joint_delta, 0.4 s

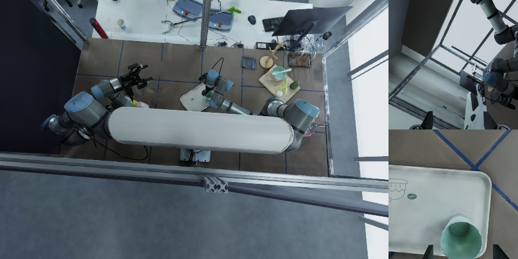R joints 34 -46 92 -97 113 21, 464 -80 123, -1 0 -100, 69 -72 -1, 87. L joints -61 -80 -140 -175 -109 22, 350 301 635, 52 -85 -10, -47 -19 -86, 77. Camera -145 16 1581, 18 1 -98, 6 -100 1

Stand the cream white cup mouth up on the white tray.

R500500499500500500501 L579520490616548456499
